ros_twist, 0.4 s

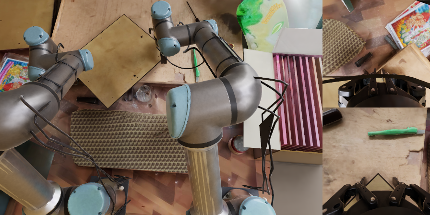R 672 77 7, 0 -1 -100, -100 -8 0, 88. L 529 512 22, 0 0 -100, 65 76 0, 20. Camera 80 3 976, 31 7 -95, 8 -100 -4

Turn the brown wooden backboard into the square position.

right_twist: {linear: {x: -0.025, y: 0.007, z: 0.000}, angular: {x: 0.00, y: 0.02, z: -0.16}}
right_gripper: {position: 0.088}
left_twist: {linear: {x: 0.045, y: 0.025, z: 0.001}, angular: {x: 0.00, y: 0.00, z: -0.15}}
left_gripper: {position: 0.020}
